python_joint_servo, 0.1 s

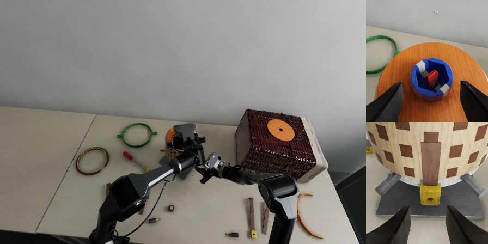R joints 19 117 -50 -59 -40 29, 377 -44 77, 45 74 -50, 85 -53 -1, 35. L joints -51 112 -97 55 66 -84, 420 49 253, 79 24 -57, 28 -96 -2, 59. Camera -111 36 962, 66 2 -75, 6 -100 3
right.servo_j([0.337, 2.036, -0.874, -1.033, -0.699, 0.501])
right.gripper.move(0.035)
left.servo_j([-0.884, 1.959, -1.692, 0.956, 1.143, -1.468])
left.gripper.move(0.059)

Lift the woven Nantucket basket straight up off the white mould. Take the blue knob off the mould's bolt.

right.servo_j([0.361, 2.068, -0.908, -0.992, -0.679, 0.492])
right.gripper.move(0.034)
left.servo_j([-0.854, 1.970, -1.693, 0.959, 1.096, -1.459])
left.gripper.move(0.058)
